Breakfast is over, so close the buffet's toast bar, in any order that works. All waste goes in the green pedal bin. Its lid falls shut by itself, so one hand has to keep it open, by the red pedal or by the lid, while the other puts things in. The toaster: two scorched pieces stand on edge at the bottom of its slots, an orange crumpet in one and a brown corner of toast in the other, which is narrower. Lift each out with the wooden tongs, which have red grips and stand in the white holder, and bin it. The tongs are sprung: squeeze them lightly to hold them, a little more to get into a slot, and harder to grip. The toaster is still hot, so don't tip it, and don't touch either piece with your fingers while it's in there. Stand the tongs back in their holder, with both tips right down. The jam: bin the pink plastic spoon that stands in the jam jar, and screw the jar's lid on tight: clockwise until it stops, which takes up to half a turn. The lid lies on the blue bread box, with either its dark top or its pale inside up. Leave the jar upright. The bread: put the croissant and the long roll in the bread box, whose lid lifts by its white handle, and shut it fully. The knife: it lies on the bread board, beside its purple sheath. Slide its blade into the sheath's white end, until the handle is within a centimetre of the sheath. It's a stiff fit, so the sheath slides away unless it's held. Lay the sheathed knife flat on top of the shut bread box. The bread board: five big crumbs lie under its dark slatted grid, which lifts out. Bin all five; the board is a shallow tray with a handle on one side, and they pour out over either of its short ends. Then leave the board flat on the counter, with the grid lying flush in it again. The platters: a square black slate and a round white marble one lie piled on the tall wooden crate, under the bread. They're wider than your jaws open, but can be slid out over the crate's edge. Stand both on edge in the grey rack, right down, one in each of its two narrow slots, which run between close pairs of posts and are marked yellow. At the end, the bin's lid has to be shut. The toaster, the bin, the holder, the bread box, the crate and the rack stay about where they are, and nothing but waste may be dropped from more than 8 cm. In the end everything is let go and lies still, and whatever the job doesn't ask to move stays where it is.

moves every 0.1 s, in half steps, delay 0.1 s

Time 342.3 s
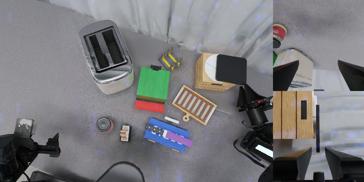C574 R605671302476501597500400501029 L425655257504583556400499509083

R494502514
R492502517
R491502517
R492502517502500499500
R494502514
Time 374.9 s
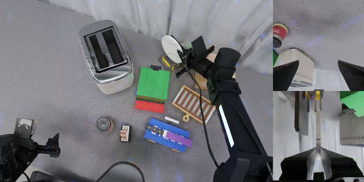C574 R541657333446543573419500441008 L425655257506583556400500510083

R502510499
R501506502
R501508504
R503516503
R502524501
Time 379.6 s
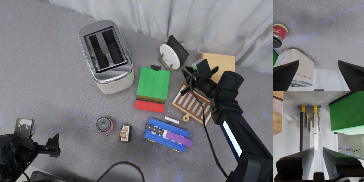C574 R549669318451545575416500445018 L425655257506583556400500510083

R525486444491522498540
R532480432489528499540
R526484461494520500532
R523486460494520500519
R525490443491522498507
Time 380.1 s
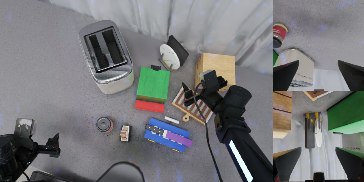C574 R554666306463550578409498458079 L425655257506583556400500510083

R530486433489526497500
R532486432489528497500
R531490428487530500500
R530490433487528500500
R532490432487528500500
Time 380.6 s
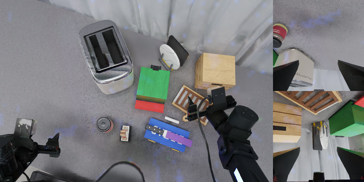C574 R560664289479558579403496477082 L425655257506583556400500510083

R531492428487530500500
R529494431487528500500
R531492430487528500500
R533492428487528500500
R532492426487528500500
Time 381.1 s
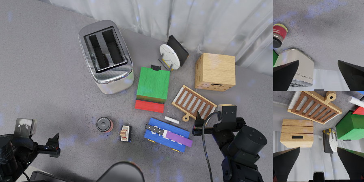C574 R566662273495565576400496498082 L425655257506583556400500510083

R532494426485528500500
R532494424485528500500
R532494424485528500500
R532492424486528502500
R533492423486528502500
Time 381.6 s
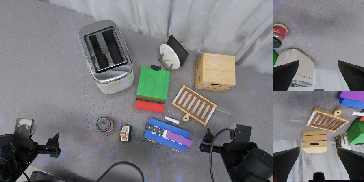C574 R573659256511573568402497519082 L425655257506583556400500510083

R532492426486528502500
R528494433485526500500
R525494443487522500500
R522494454490518501500
R520492463494514500500
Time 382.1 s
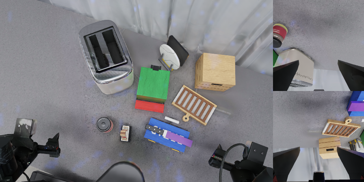C574 R580658241522579557407499537082 L425655257506583556400500510083

R516492470496512499500
R511492480498508499500
R508492485498508499500
R511492486498508499500
R512492484498508499500
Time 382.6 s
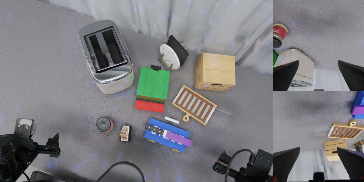C574 R582657236524582553410499543082 L425655257506583556400500510083

R511492482498508499500
R509490483497508497500
R509490487499506496500
R508492491
R505494496
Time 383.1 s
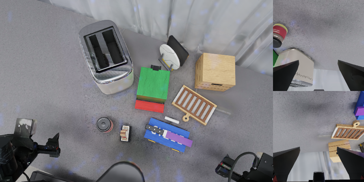C574 R583657233527583550412500547082 L425655257506583556400500510083

R503496497
R503494497
R503494497
R501494498
R501496498
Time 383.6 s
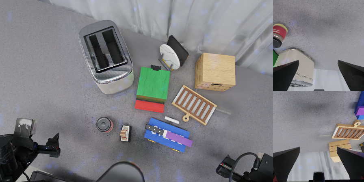C574 R584657232527583550412500548082 L425655257506583556400500510083

R501496498
R502496499
R502496499
R501496498
R502494499
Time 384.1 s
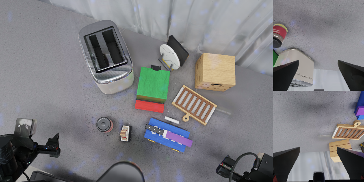C574 R584657232527583550412500548082 L425655257506583556400500510083

R502494499
R501496498
R501496498
R502496499
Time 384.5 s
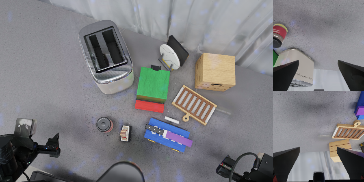C574 R584657232527583550412500548082 L425655257506583556400500510083

R502496499
R501496498
R501494498
R502494499
R501496498
R501496498
R502496499
done
